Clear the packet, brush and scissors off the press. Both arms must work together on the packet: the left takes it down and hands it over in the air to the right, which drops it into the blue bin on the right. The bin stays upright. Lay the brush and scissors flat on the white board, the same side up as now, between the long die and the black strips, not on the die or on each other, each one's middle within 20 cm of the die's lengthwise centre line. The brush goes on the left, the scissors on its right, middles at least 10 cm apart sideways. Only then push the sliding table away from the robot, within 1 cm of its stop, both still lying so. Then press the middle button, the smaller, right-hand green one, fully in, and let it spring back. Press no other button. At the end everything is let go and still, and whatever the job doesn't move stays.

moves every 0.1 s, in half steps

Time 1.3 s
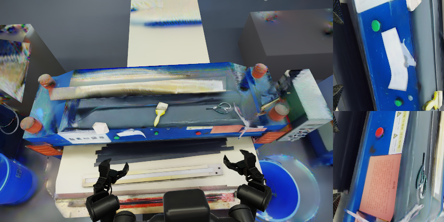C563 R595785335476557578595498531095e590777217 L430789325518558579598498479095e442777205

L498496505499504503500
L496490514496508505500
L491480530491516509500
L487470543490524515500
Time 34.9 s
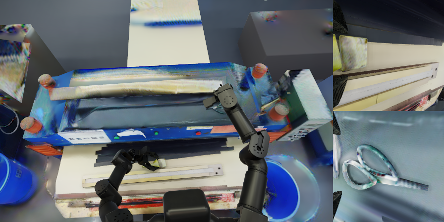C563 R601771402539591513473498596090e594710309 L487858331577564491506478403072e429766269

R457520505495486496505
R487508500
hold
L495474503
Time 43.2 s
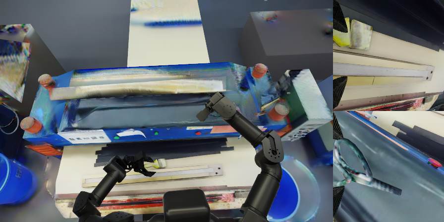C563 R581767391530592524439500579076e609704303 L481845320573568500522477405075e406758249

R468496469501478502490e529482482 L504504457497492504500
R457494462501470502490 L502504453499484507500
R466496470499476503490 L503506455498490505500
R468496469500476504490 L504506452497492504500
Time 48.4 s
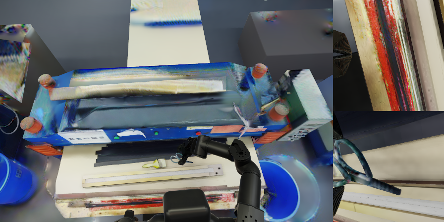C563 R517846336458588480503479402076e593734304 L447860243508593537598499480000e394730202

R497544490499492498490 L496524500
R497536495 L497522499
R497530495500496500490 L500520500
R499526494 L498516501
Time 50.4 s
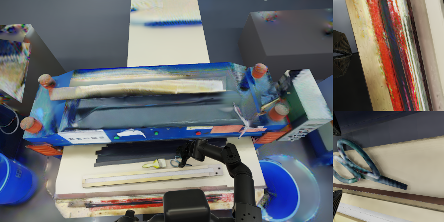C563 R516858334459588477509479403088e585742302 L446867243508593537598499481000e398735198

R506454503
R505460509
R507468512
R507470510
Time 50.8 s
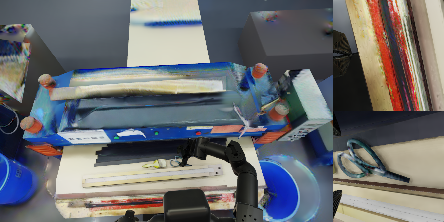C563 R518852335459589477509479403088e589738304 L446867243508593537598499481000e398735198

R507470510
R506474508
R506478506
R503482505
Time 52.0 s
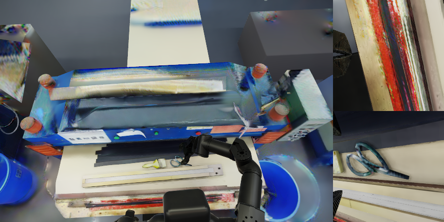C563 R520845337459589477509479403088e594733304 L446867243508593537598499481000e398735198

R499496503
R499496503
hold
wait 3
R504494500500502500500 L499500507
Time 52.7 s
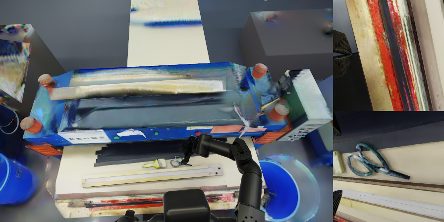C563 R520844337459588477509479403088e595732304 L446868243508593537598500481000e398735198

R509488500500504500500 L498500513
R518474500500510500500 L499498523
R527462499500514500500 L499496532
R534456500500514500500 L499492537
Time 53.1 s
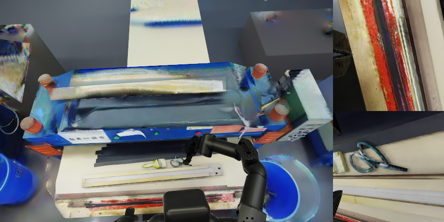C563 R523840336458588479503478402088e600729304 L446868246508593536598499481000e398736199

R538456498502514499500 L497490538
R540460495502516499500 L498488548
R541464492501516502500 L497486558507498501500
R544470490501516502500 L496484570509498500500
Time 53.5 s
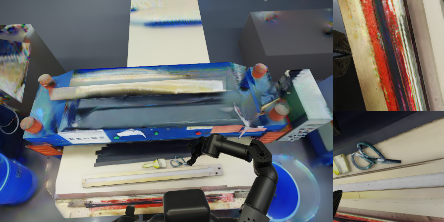C563 R532831334456588485491479403088e612723299 L446868246508595531598498481000e397736201

R547472486502516499500 L495482580512498501500
R548476484502516499500 L493482585514500501500
R550478483500514500500 L491480591516498501500
R555484480500516500500 L491478598516498501500
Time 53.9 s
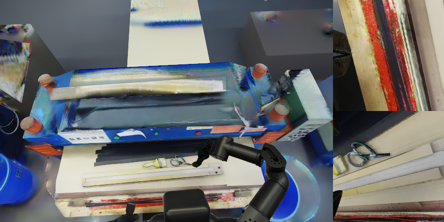C563 R540827331455588489481479404088e621720293 L446869247508595529598498480000e397737202

R555486480500516500500 L491478602516498501500
R553486476500516500500 L491476607519498501500e504514507
R554486478500516500500 L490476609519498501500e506516506
R555488475500516500500 L490476614519498501500
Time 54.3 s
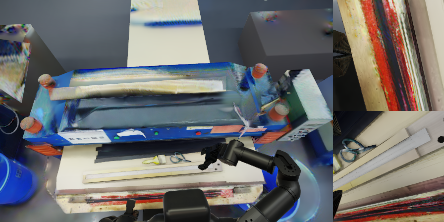C563 R552823326453588495469479407088e632717283 L446869254508595529598498480000e397740203

R556488477501516497500 L489476617518496500500
R554488474499516498500 L489474619518496500500
R553488476500516500500 L489474621517498502500
R535494486500510500500 L488474622517498502500
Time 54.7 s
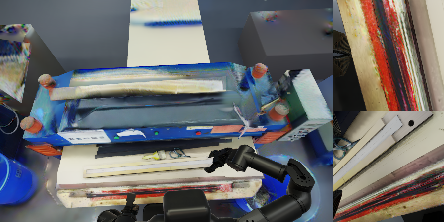C563 R562821322453589500460479411088e638715274 L445868263508596529598498480000e398743206

R512500493 L489474624518496500500
L489472624518496500500
L487472625516498501500
L487472625516498501500
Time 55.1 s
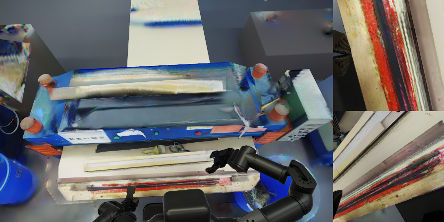C563 R563821322453588501459479411088e639714272 L445868274509595529598497479000e399747210

L488472626517496502500e515532524
L486472627517496502500e516536526
L486470627516496501500
L484470628516496501500
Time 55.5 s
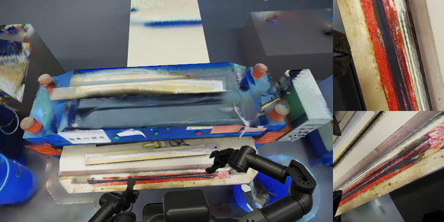C563 R563821322453589501459479411088e639714272 L444868286509595529598498479000e402753215

L485470630517496502500
L485470630517496502500
L484468628516496501500
L486468627516496501500
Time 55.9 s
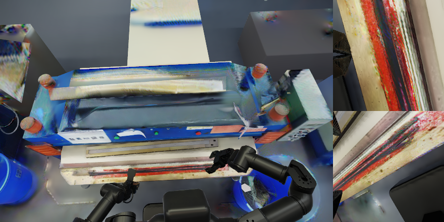C563 R563821321453589501459479411088e639714272 L444868300509595530598498479000e405759223

L485468626514496501500
L485468626514496501500
L483468627514496501500e524526553
L484468628514496501500e526524554
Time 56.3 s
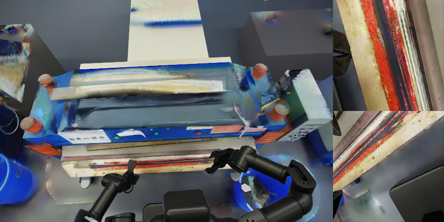C563 R563821321453589501459479411088e639714272 L443867313509595530598498479000e409763232

L484468628516496501500
L485468621516496501500
L486466609514496501500
L485468596513496502500
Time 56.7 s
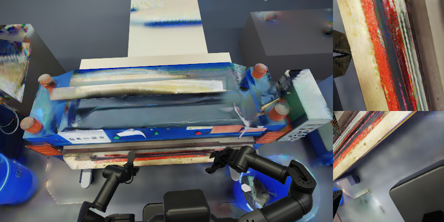C563 R563821321453589501459479411088e639714272 L442867327509595531598498480000e412766241

L488472572513498502500
L490474562513498502500
L490476558510498502500
L491478557509498500500
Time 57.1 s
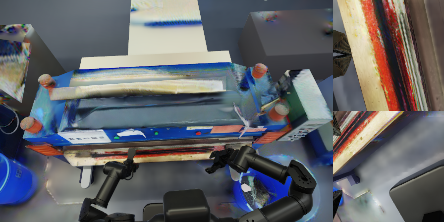C563 R563821321453589501459479411088e639714272 L442866331508594532598498480000e414766245

L491476557510496502500
L491474557510496502500
L491474557512498501500
L491474557512498501500
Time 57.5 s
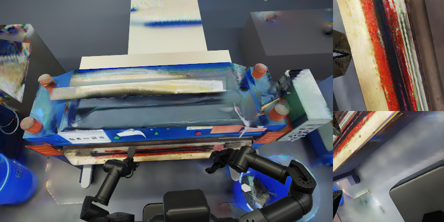C563 R563821321453589501459479411088e639714272 L441866334509595531598498480000e415766248

L491474555513498502500
L491472559513496502500
L491470559514496501500
L491468559514496501500
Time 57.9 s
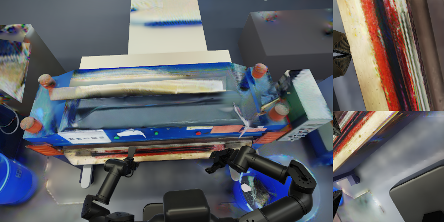C563 R563821321453589501459479411088e639714272 L441867334508595529598498480000e415766249

L491468559516498501500
L491466559516498501500
L491466559516496501500
L491466559516496501500
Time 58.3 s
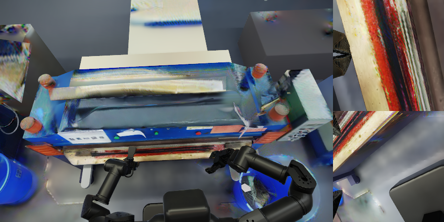C563 R563821321453589501459479411088e639714272 L441867334508595529598498479000e415766249

L491466559516496501500
L491466559516496501500
L491466559516496501500
L494464548516496501500
L496464540519496501500
L509456522522496499500
L520452503523496497500
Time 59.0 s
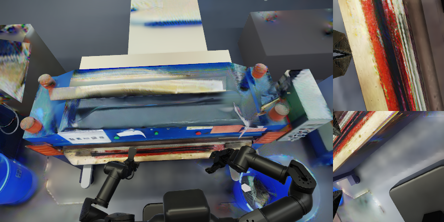C563 R563821321453589501459479411088e639714272 L443864334507593537598500481000e414766243

L539438504528498494500
L548432506531498495500
L560432502528500494500
L564424514530500493500
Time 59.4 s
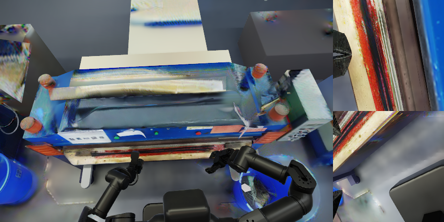C563 R563821321453589501459479411088e639714272 L451851336510583554598500482000e412766233

L563414525533500494500e516512453
L567414523535500493500e522516457
L571414523534498491500
L569416523532498492500
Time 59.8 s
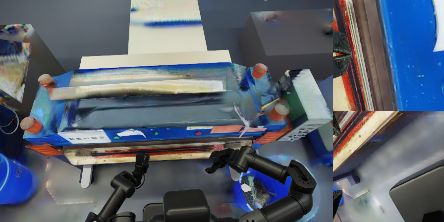C563 R563821321453589501459479411088e639714272 L463833343512567574599501483000e415768225

L568414525532500492500
L564414527533500494500
L556412534535500493500
L552412538534500491500e536520495
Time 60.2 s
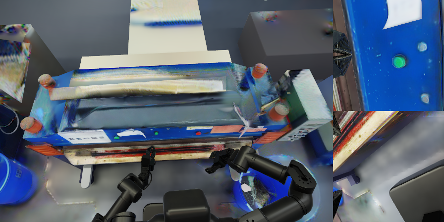C563 R563821321453589501459479411088e639714272 L477813351514543589599501484000e420772223

L541410544532500492500e537522501
L537406548534500491500
L519442531520500496500
L507486510
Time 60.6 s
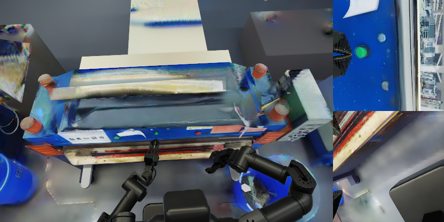C563 R563821321453589501459479411088e639714272 L482798358515526595599500484000e425775224

hold
hold
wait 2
L500500504
L500500509
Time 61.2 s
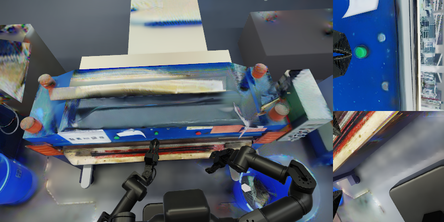C563 R563821321453589501459479411088e639714272 L482799359515526595599501484000e426775225

L499498512
L500498509
L500498509
L501498511
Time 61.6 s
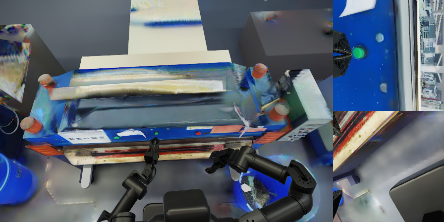C563 R563821321453589501459479411088e639714272 L482798361515526595599501484000e426775226

L499498512
L500498509
L500500509
L501498511
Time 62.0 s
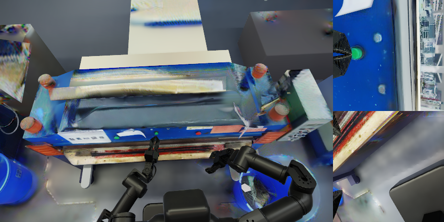C563 R563821321453589501459479411088e639714272 L482798362515526595599501484000e427776227

L499498512
L500498509
L501500506
L501500506
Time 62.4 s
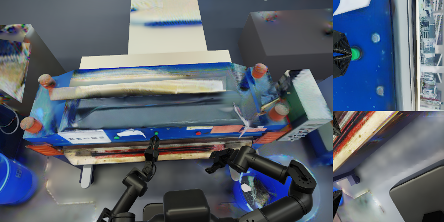C563 R563821321453589501459479411088e639714272 L482798364515526595599501484000e427776229

L501500506
L499500507
L499500507
L501500506
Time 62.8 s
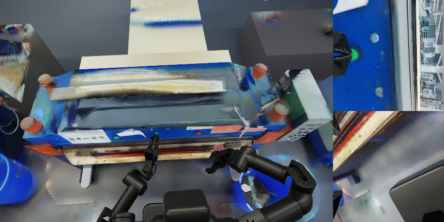C563 R563821321453589501459479411088e639714272 L482798366515526595599501484000e427776230

L501500506
L499500507
L500500500
hold
L499500498
L498498496
hold
L500498482
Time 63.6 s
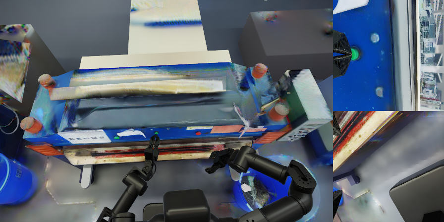C563 R563821321453589501459479411088e639714272 L482798365515526595599500484000e427776229

L501498463
L500470445500500500520
L502442436500500500520
L499416430502500499540
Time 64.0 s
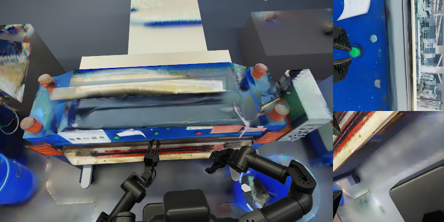C563 R563821321453588501459479411088e639714272 L482790354514526595599501485018e423773222

L495414426500502500540
L491426439500502500540e480480454
L490440456503500501540e491484462
L494470476502500499540
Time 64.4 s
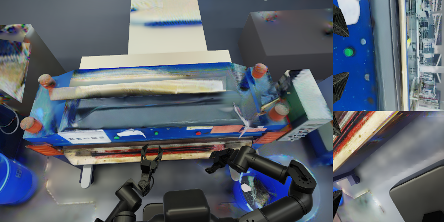C563 R563821321453588501459479411088e639714272 L481777343515526595599501485069e419770215

L498492492500500500528
L499500498500500500515
L501498497500500500505
hold
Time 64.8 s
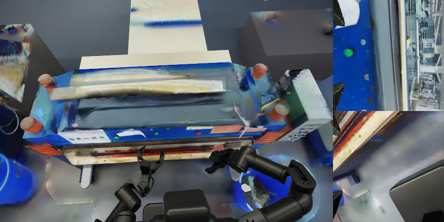C563 R563821321453589501459479411088e639714272 L480777343515526595599501485091e419769214

hold
hold
hold
hold
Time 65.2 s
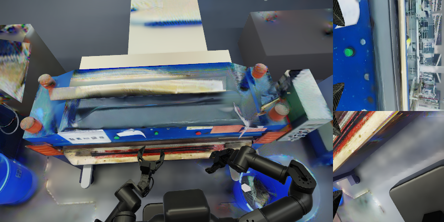C563 R563821321453589501459479411088e639714272 L481777343515526595599501485091e419769214

hold
hold
hold
hold
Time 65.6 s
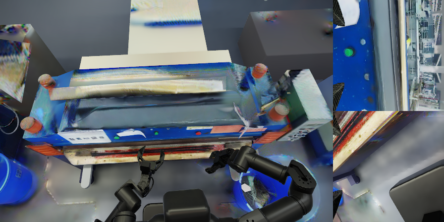C563 R563821321453589501459479411088e639714272 L481777343515526595599501485091e419769214

hold
hold
hold
hold
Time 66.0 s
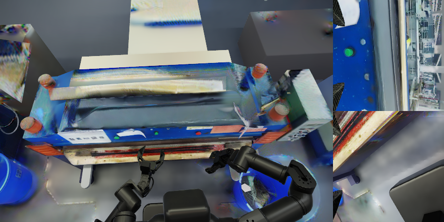C563 R563821321453588501459479411088e639714272 L481777343515526595599501485091e419769214

done
